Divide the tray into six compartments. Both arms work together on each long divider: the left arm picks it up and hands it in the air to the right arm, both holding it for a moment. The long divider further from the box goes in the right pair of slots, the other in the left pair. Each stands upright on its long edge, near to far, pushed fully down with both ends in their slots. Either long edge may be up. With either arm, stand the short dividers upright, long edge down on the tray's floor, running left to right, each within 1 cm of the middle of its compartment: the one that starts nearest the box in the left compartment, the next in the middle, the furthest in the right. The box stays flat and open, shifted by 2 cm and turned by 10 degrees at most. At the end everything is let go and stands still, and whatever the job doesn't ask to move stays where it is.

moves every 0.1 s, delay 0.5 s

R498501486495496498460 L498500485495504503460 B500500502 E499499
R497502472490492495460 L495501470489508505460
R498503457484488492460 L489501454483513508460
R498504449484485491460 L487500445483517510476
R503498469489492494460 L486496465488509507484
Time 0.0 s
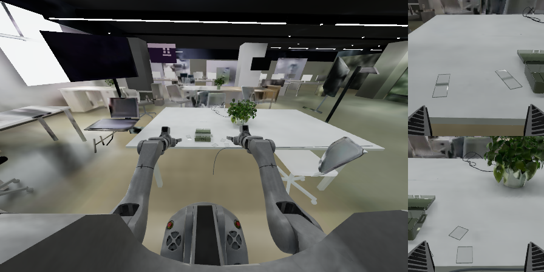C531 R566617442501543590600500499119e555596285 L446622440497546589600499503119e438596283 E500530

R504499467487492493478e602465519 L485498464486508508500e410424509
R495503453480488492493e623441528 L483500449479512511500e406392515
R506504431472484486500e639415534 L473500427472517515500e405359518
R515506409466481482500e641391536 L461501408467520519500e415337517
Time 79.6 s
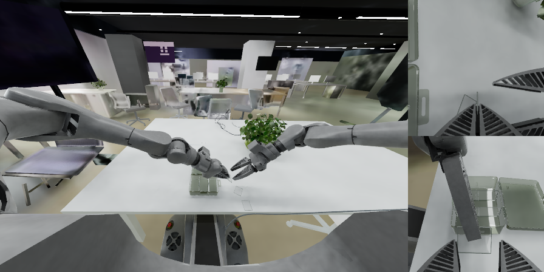C531 R537619357431573501503501600052e625527282 L530623356568569522572431494001e405512316 E500530

R504508497497506488500e495478517 L471501503511525511500
R504503504498505487500 L472500503510525510500
R504507499497505487500 L473499503510525510500
R505509496497506487500 L472499503511525511500
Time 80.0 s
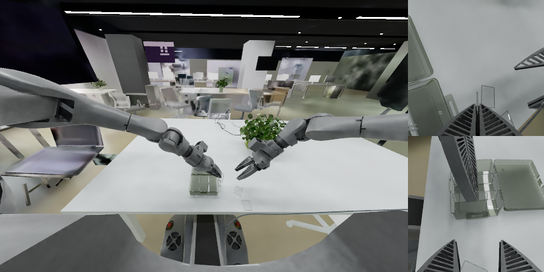C531 R542619357443582504511503599052e626524281 L519623357564576511573444460001e406504315 E500530

R505510496497506488500 L472499503511525511500
R506511494497505488500 L473499503511525510500e505489498
R506512494496505487500 L473499503511525510500e502490497
R505512493496506487500 L474500499510525510500
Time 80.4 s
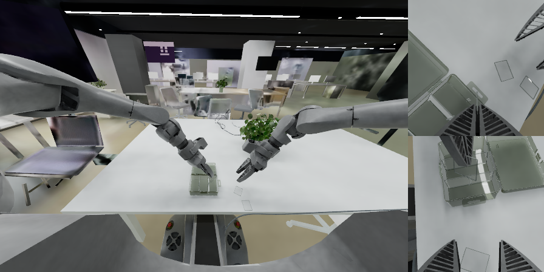C531 R543623356458590505521505598052e623517287 L507624357554584501559463429001e410498316 E500530

R506513494496506487500 L473501499510525510500
R507513493496505487500 L482508500509520507500
R507513495496505487500 L488516500507515505500
R506511495497504489500 L495514498503508503500
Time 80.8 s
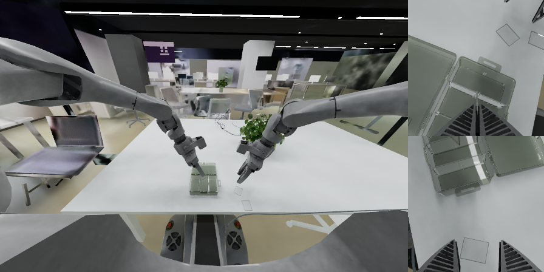C531 R545626356473596505531504595052e618513297 L495624359540592498534483407001e414493316 E500530

R505509495498503491500 L501508497500503501500
R504505496498502495500 L502504498
R503503498e492490505 L502502500
R501501498e496489502 Le496504500
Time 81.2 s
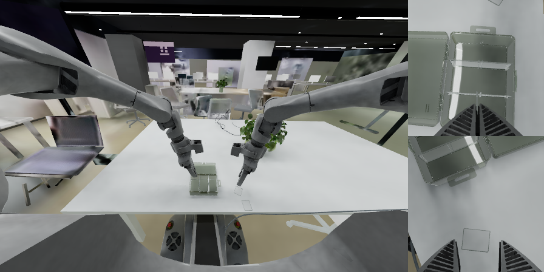C531 R546629354490599502540502591052e609511308 L484628359527596500505498400001e415489315 E500530

R498497503 Le496503499
R499498502 L498501498
L498501498
hold
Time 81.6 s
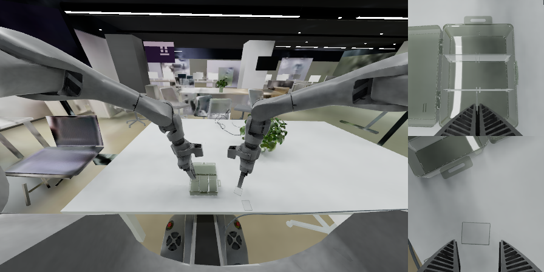C531 R548632353500600500545500590052e602511314 L484631359525597500501500400001e417490316 E500530

hold
hold
hold
hold
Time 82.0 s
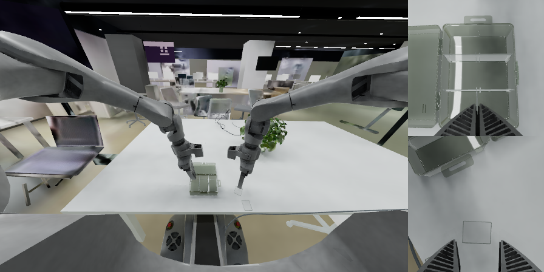C531 R548632353500600500544500590052e601509314 L484631359525597500501500400001e416491316 E500530

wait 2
L499501500
hold
L500502499
L500503499
L500503499
L500502500
L500502501
L500502501
L499502501
L499502501
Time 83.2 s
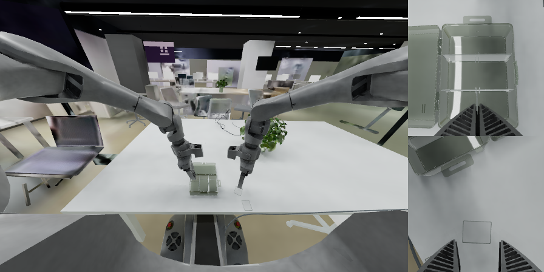C531 R548632353500600500544500590052e601509314 L484631359525597500501500400001e416492316 E500530

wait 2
L500502501
L500503500
L500503500
L500503500
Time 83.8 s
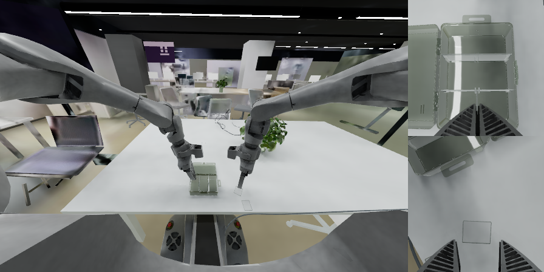C531 R548632353500600500544500590052e601509314 L484632358525597500500500400001e416492317 E500530

L500504500
L500504500
L500504500
L499503500
L499503499
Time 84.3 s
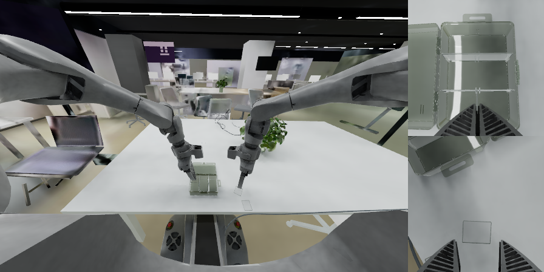C531 R548632353500600500544500590052e601509314 L484633359525597500501500400001e416493317 E500530

hold
L500501500
L500501500
hold
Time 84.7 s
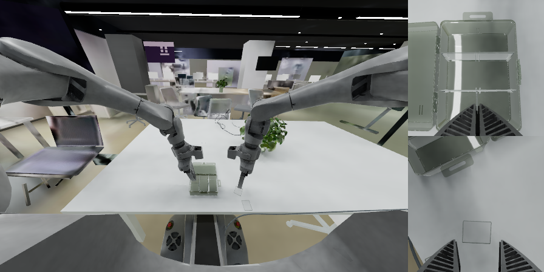C531 R548632353500600500544500590052e601509314 L484634359525597500501500400001e416494317 E500530

L500501500
L500501500
L500502500
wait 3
L500501500
hold
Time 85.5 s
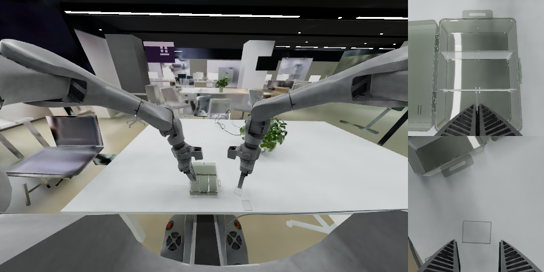C531 R548632353500600500544500590052e601509314 L484635359525597500501500400001e416494317 E500530

L500502500
L500503500
L500504499
L500505499
L500506500
L500507500
L500505499
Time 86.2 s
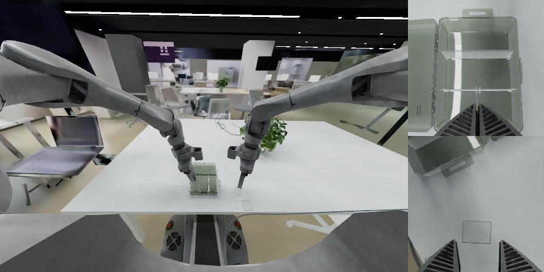C531 R548632353500600500544500590051e601509314 L484636359525597500501500400001e417495318 E500530

L500504499
L500505500
L500506500
L500505499
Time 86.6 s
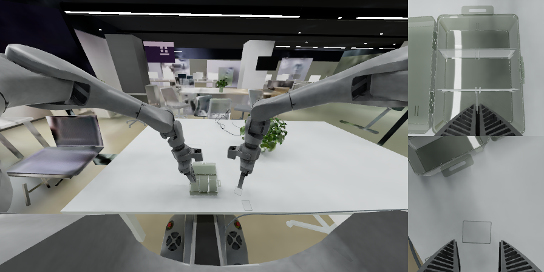C531 R548632353500600500544500590051e601509314 L484638359525597500501500400001e417496318 E500530

L500504499
L500503500
hold
hold
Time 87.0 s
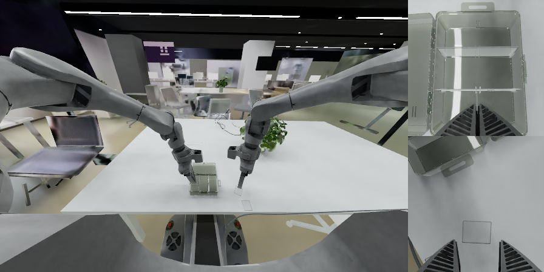C531 R548632353500600500544500590051e601509314 L484640359525597500501500400001e417497319 E500530

hold
hold
R500513500 L500500500500501500520
R499527500500502500500 L500500500500501500520
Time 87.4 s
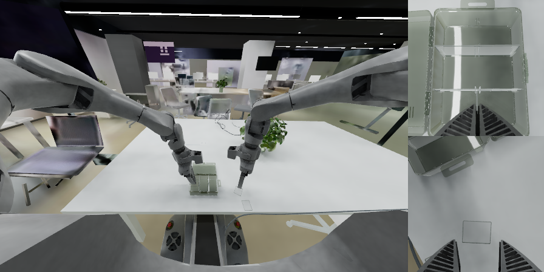C531 R548632353500600500544500590051e601509314 L484642359525597500501500400001e417498319 E500530

R500536497 L500500499500500500516
R499537494499503500500
R499525496 L500488499
R499514495 L500479498
R499507496 L500476500
R500505497 L500484501
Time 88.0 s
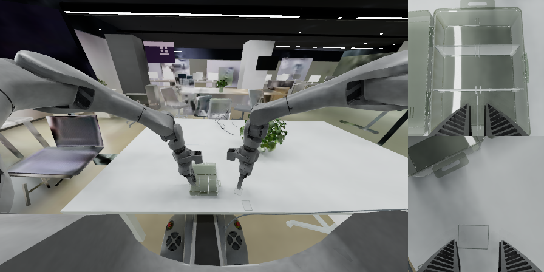C531 R548638354500600501546499589051e601512315 L484642359525597500500500400018e417498319 E500530

R500503497 L500487500
R500503498 L500487499
R500502498 L501486500
R500502497 L501488500
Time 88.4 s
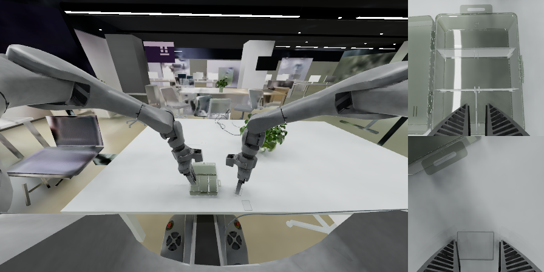C531 R547646354500600500547500588051e600517316 L484637359525597500500500400020e417496318 E500530

R500501498 L500490499
R500501498 L500491499
L500491499
L501491499e495499497
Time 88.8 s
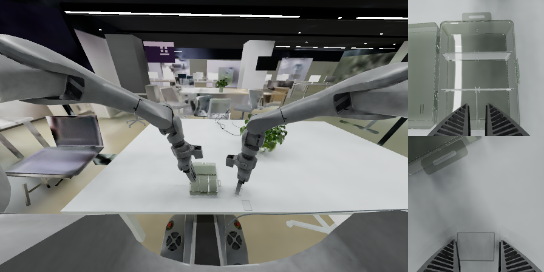C531 R547646354500600500547500588051e599517316 L484633359525597500500500400020e416492317 E500530

L501493499e495500497
L498498499
L498500499
hold
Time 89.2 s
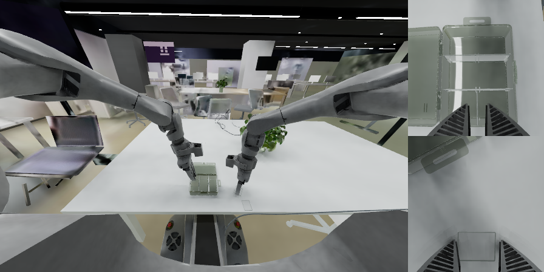C531 R547647353500600500547500588051e599517316 L484630359525597500500500400020e415490316 E500530

hold
R500502500
R500504500
R500503500
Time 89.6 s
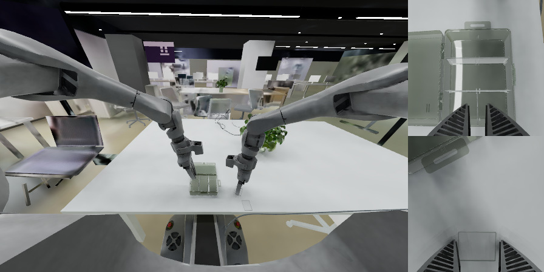C531 R547647353500600500547500588051e599518316 L484627359525597500500500400020e414490315 E500530

hold
hold
hold
hold
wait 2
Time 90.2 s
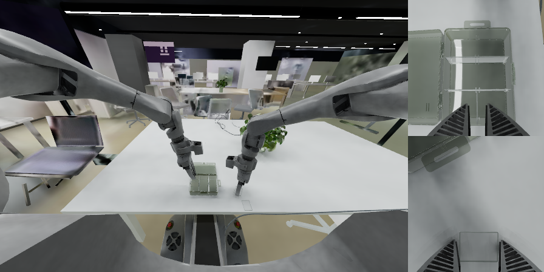C531 R547648353500600500548500588051e599518316 L484627359525597500500500400020e414490315 E500530

hold
R500500502501499500495
R500500502501499500495
R500500501500500500495
R500499501500500500495
R500499500500500500495
R499499500500500500495
R499499500500500500495
R500499500500500500495
R500499500500500500508
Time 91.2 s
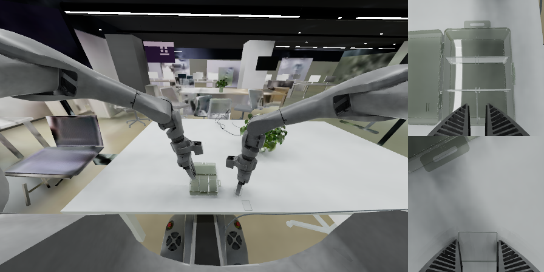C531 R547648353500600500547500588045e600518316 L484627359525597500500500400020e414490315 E500530

hold
hold
hold
R499494500 L504499499499496498500
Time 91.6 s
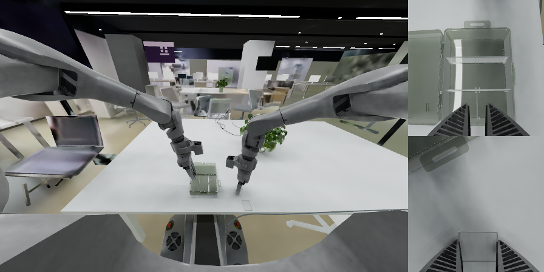C531 R547648353500600500548500588044e600518316 L484627359525597500500500400020e414490315 E500530

R499489500 L508497499498491496500
R501482502501499501500 L512497497496486495500
R501478503501498502500 L514497497495483494500
R500477505501496505500 L514497498495482493500
R499478505501495508500 L514497499495481493500
